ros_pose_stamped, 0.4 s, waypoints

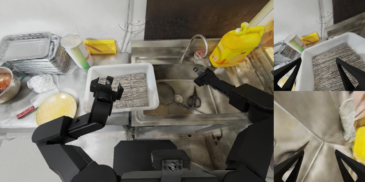R 622 -420 -26, 61 -23 -76, 50 -63 59, 87. L 422 225 237, 94 0 -35, -12 -94 -32, 99. Camera 128 90 750, 43 -1 -90, -1 -100 1
right_pose: {position: {x: 0.6224, y: -0.4199, z: -0.0265}, orientation: {x: 0.866, y: 0.359, z: 0.253, w: 0.238}}
right_gripper: {position: 0.0867}
left_pose: {position: {x: 0.4225, y: 0.2248, z: 0.2374}, orientation: {x: -0.810, y: 0.144, z: -0.560, w: 0.100}}
left_gripper: {position: 0.0989}

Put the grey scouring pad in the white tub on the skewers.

right_pose: {position: {x: 0.6556, y: -0.4098, z: 0.0381}, orientation: {x: 0.731, y: 0.542, z: 0.279, w: 0.307}}
right_gripper: {position: 0.0875}
